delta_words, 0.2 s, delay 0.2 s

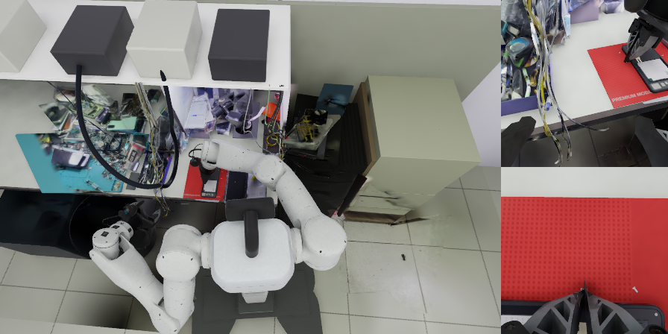R -264 1243 611, -34 94 3, 8 0 100, 4. L -439 1103 412, 26 58 77, 94 2 -33, 82. Camera 1257, -2 88 47, 100 2 0

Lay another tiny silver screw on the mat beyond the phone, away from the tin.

R up 1 tipaway 0 open 15
